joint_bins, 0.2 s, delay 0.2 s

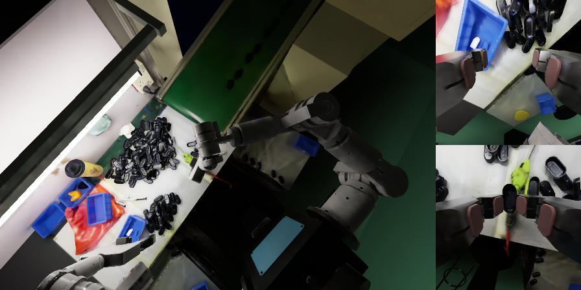R joints 11 101 5 -52 90 87 41, 524 29 66, 20 13 -97, 35 -94 -5, 27. L joints -150 -72 113 -105 -69 149 -23, 440 453 113, -8 0 -100, -63 -77 5, 102. Camera 383 5 1037, 14 -15 -98, -70 -72 1

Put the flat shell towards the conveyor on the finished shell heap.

124 133 143 108 110 111 114 67 128 128 128 128 128 128 128 255
